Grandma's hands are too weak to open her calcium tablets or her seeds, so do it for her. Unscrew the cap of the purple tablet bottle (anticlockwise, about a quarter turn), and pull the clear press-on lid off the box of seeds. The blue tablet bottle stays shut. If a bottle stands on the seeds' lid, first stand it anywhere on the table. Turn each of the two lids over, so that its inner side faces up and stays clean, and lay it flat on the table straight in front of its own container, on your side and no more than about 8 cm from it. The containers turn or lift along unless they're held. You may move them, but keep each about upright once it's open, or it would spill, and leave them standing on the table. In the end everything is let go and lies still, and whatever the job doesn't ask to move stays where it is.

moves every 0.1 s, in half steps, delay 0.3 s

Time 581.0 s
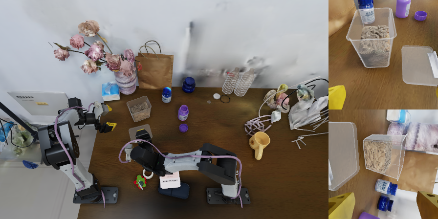C557 R479709349472532591484406529064 L439710375582545536540501408094

R495464497502500512500 L505466503510500488500
R495464497502500512500 L504480501505500491500
R495466497502500512500 L504488501503500493500
R495474497502500510500 L504492499
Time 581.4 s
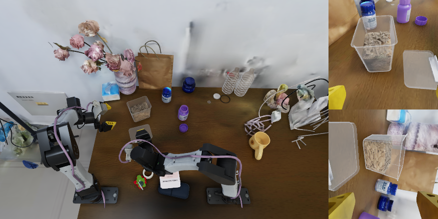C557 R479708349472532591484406529064 L439706376583542538540504408094

R495486497501500506500 L502492500
R497494496 L502490500
R498496498 L504490499
R498496498 L502490500
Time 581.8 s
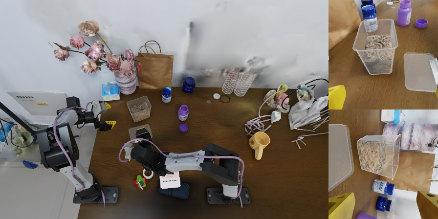C557 R478705349471530591487405528064 L439705376583540539540504409094

R498496498 L502490500
R498496498 L504490499
R498496498 L504490499
R498496498 L504490499
L504492499
L504492499
L502492500
L502494500
L502494500
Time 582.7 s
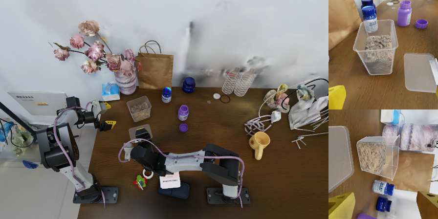C557 R478704349471530591488405528064 L439705376583540539540504409094

L502494500
L502494500
L502494500
L502496500
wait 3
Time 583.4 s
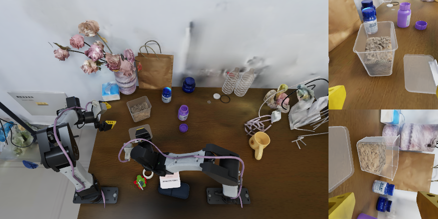C557 R478704349471530591488405528064 L440704376584539539540504409094

hold
hold
hold
hold
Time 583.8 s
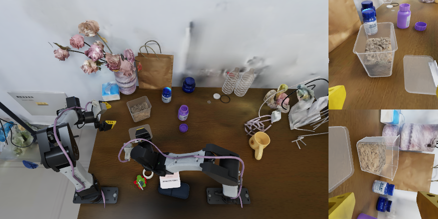C557 R478704349471530591488405528064 L440704376584538539540504409094

hold
hold
hold
hold
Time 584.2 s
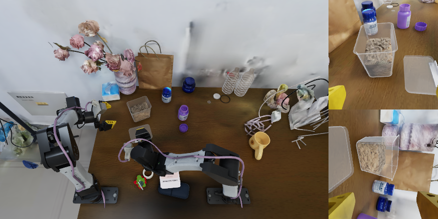C557 R478704349471530591488405528064 L440704376584538539540504409094

hold
hold
hold
hold
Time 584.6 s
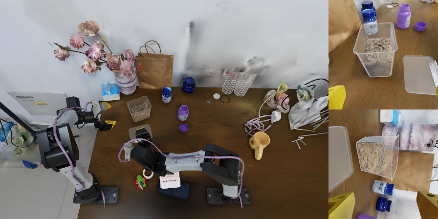C557 R478704349471530591489405528064 L440704376584538539540504409094

done
